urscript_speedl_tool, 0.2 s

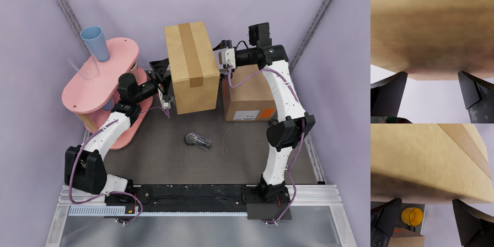R 94 588 606, -92 34 17, -13 -71 69, 85. L -85 600 577, 84 -2 53, 1 100 2, 85. Camera 951, -3 87 49, 100 3 0

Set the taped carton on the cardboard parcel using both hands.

speedl(in_tool([0.010, 0.014, -0.157, -0.19, -0.22, 0.10]), a=5) # right
rq_move(0) # right
speedl(in_tool([0.035, -0.065, 0.124, 0.00, 0.28, -0.02]), a=5) # left
rq_move(0) # left
